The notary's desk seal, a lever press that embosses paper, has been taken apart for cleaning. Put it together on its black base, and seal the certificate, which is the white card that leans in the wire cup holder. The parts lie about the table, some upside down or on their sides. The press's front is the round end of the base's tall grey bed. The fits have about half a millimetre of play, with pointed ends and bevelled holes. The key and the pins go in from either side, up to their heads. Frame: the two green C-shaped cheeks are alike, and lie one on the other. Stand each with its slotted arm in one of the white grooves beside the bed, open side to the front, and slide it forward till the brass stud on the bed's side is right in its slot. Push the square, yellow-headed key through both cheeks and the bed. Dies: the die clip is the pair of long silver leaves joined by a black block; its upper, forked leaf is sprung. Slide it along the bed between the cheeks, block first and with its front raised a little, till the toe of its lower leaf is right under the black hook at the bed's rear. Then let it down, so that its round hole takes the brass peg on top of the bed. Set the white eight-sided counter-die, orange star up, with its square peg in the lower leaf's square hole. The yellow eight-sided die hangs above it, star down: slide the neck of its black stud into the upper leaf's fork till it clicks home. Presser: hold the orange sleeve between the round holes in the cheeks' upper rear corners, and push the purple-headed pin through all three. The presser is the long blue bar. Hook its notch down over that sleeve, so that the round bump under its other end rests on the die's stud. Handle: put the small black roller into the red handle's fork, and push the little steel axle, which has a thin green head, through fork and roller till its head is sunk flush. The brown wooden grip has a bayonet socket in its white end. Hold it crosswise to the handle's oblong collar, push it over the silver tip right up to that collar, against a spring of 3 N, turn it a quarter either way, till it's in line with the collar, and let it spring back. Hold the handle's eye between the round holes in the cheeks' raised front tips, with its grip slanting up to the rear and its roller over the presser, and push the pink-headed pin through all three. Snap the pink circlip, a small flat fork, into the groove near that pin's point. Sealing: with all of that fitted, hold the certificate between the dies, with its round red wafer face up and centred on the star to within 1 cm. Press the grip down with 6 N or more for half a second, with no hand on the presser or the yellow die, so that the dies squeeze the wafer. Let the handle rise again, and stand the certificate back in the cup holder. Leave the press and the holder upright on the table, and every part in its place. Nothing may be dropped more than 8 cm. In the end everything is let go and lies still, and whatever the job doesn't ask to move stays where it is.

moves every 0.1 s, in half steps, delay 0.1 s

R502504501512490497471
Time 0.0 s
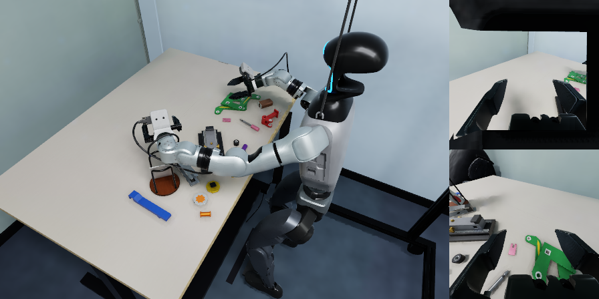C546 R507681503406533497496499600082e584673480 L448663437465514593593499535082e508656385

R505506503525480494471
R506510505534472490482
R506508505536472490500
R506512505536470489500
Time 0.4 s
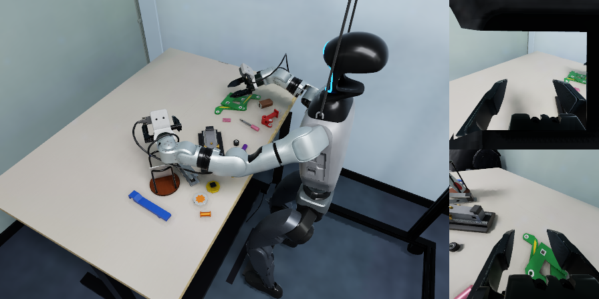C546 R508682504407536490484486598054e584671481 L448663437465514593593499535082e508656385

R507512503538470489500
R508512506537470491500
R508512506536472490500
R510512507536472490500
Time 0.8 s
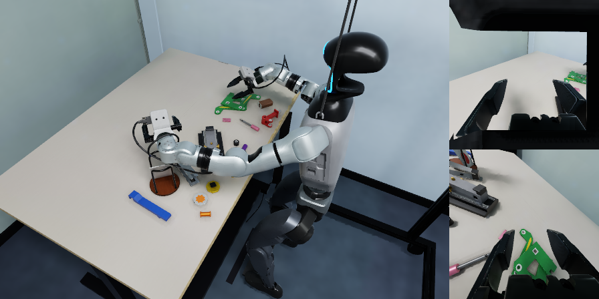C546 R509683504412544482466467588054e583668484 L448663437465514593593499535082e508656385

R510512507536472489500
R510512507538470489500
R509512509536470490500
R511512510536472490500
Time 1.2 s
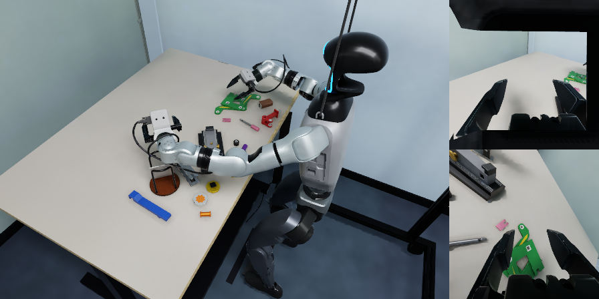C546 R510685505418553478449451571054e581664486 L448663437465514593593499535082e508656385

R512514508536472490500
R512514508536472489500
R512512508536472489500
R513514510536472489500
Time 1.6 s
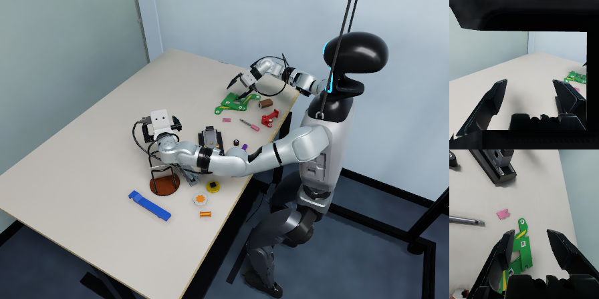C546 R511687506425562476435441549054e577660487 L448663437465514593593499535082e508656385

R513514510536472489500
R513514510536472490500
R513516506534472490500
R513516506534472490500
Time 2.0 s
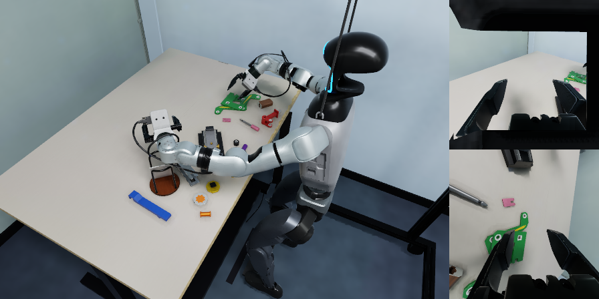C546 R513688507433571479426437522054e573655488 L448663437465514593593499535082e508656385

R513514506534472490500
R513516506535470488500
R513518506535470488500
R513520506535472488500
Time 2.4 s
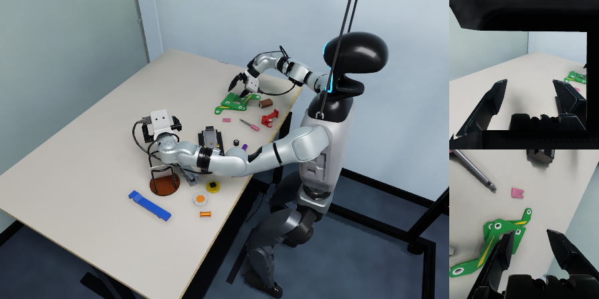C546 R514689509440578484421439495054e569650488 L448663437465514593593499535082e508656385

R513520506535472488500
R510512507536472490500
R508506511537472491500
R506506510537472491500
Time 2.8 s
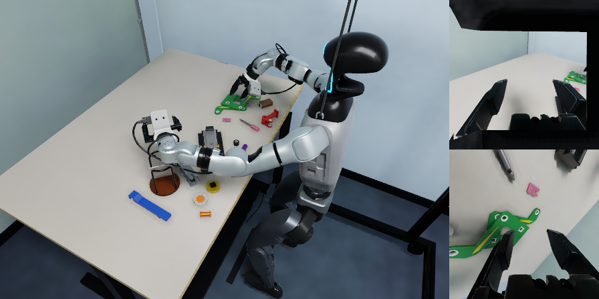C546 R516692509448585490421448468054e569648488 L448663437465514593593499535082e508656385

R506508510537472491500
R508508511537472491500
R507508512537472491500
R506508512537472493500
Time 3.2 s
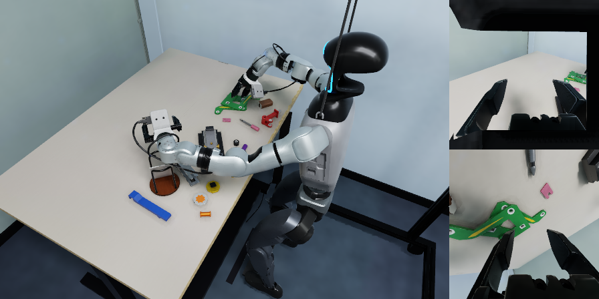C546 R517693510454589500427462444054e571648489 L448663437465514593593499535082e508656385

R506508512535474492500
R507506512537474493500
R506506512537474493500
R505504513537472493500
